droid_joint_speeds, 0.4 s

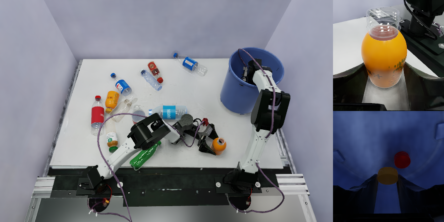R joints -11 124 101 -57 0 0, 416 -392 43, 17 -4 -98, -20 -98 0, 35. L joints -58 149 83 74 66 -7, 168 -235 31, -54 -84 5, -84 54 -1, 63. Camera -174 15 951, 51 0 -86, -1 -100 0

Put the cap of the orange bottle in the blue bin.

[0.00, 0.00, 0.00, 0.00, 0.00, -0.01, 0.46, 0.00, 0.00, 0.00, 0.00, 0.00, 0.00, 0.06]
